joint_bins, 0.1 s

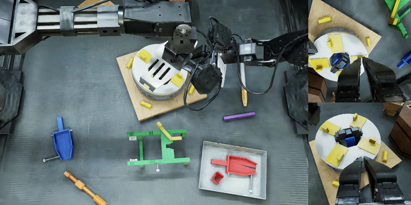R joints -19 1 62 -13 -37 7, 93 -87 78, 14 88 -45, 99 -16 0, 2. L joints 4 37 -34 -5 95 40, 19 -17 130, -10 13 -99, -79 59 16, 1. Camera -247 -8 722, 33 1 -94, 0 -100 0

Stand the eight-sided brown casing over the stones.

127 123 128 124 133 132 8 128 128 128 128 128 128 7
